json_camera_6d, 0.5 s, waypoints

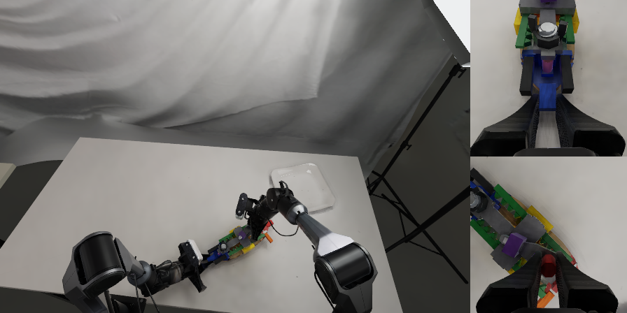R 53 237 872, -34 54 77, 26 -73 63, 14. L -93 358 854, 67 7 74, 52 67 -53, 18. Camera 919, 3 -64 -77
{"right": {"position": [0.053, 0.237, 0.872], "rotation": [-0.904, -0.414, -0.103, 0.263, -0.732, 0.628], "gripper": 0.014}, "left": {"position": [-0.093, 0.358, 0.854], "rotation": [0.531, -0.742, -0.410, 0.523, 0.667, -0.531], "gripper": 0.018}}

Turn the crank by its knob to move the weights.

{"right": {"position": [0.015, 0.230, 0.876], "rotation": [-0.907, -0.405, -0.112, 0.249, -0.733, 0.633], "gripper": 0.000}, "left": {"position": [-0.095, 0.359, 0.854], "rotation": [0.525, -0.742, -0.417, 0.524, 0.668, -0.529], "gripper": 0.004}}
